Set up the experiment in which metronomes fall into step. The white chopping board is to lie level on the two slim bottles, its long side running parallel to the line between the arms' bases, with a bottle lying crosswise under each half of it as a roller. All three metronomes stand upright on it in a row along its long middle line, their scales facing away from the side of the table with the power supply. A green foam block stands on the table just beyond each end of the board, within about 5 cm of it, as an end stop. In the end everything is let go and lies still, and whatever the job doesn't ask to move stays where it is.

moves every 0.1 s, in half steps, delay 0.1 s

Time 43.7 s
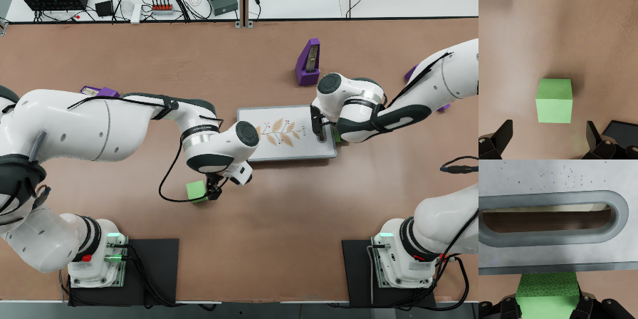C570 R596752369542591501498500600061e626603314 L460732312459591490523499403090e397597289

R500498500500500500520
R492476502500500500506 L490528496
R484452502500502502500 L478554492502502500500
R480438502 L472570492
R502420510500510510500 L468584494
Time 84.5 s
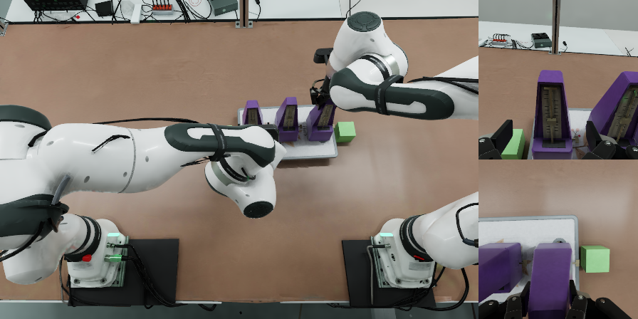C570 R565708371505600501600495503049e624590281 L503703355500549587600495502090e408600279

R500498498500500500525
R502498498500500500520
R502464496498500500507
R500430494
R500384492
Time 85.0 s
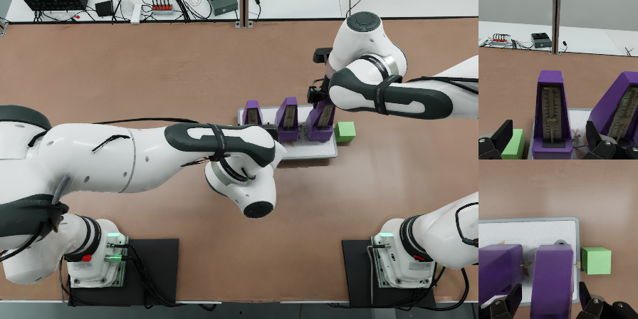C570 R564707372505600502600495503074e624590281 L503703355500549587600495502090e408600279

R502346486
R506342480
R508352476
R510402472
R510446472
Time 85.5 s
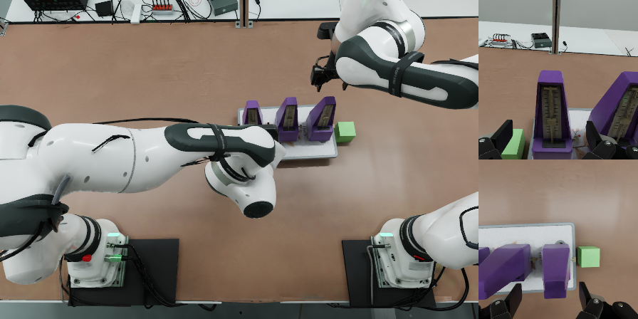C570 R563685374505600502600495503074e626590277 L503703355500549587600495502090e408600279

R510478474
R510490474
R510490474
R508490478
R506490482
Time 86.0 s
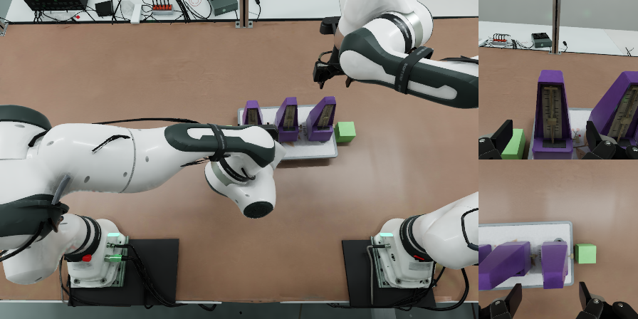C570 R563681373506600502600494503074e627589275 L503704355500549587600495502090e408600279

R504492486
R502496490
R502500492
R500504496
R500504498
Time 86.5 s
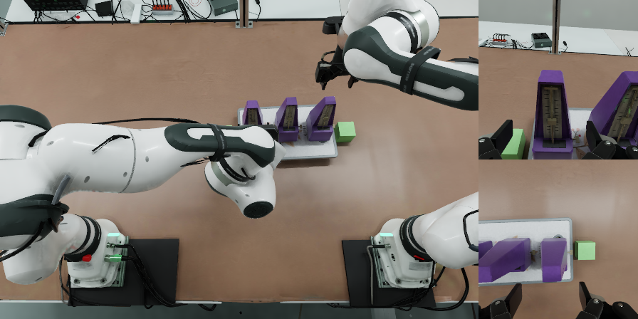C570 R564680371505600501600495503074e628589273 L503704355500549587600495502090e408600279

R498504502
R498502504
R498500504
R498500504
R496500504
R496500504
R498500504
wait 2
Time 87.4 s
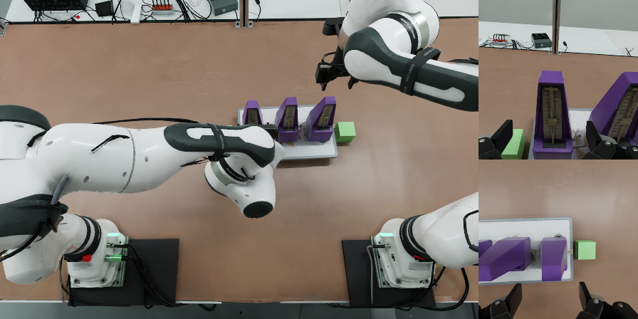C570 R564680371505600501600495503074e628589273 L503703355500549587600495502090e408600279

hold
hold
hold
hold
hold
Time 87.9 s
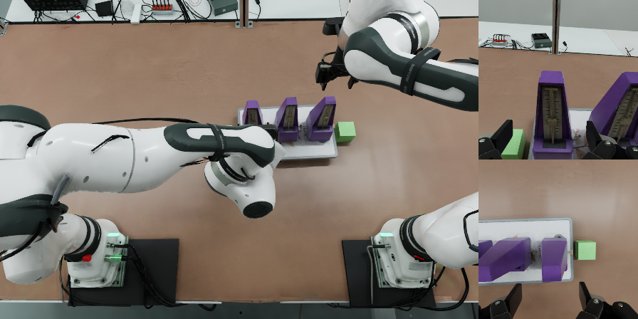C570 R564680371505600501600495503074e628589273 L503703355500549587600495502090e408600279

hold
hold
hold
hold
hold
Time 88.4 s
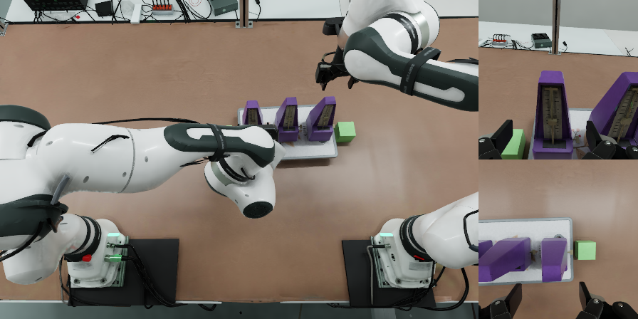C570 R564680371505600501600495503074e628589273 L503703355500549587600495502090e408600279

hold
hold
hold
hold
hold
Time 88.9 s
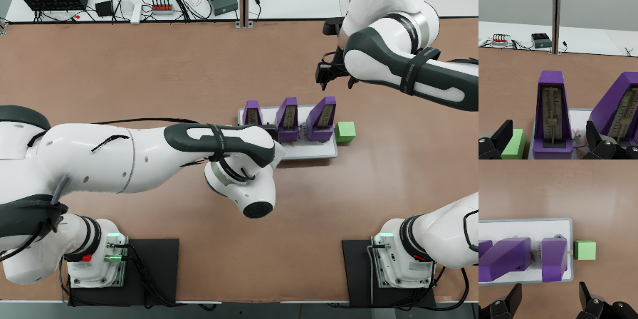C570 R564680371505600501600495503074e628589273 L503703355500549587600495502090e408600279

done
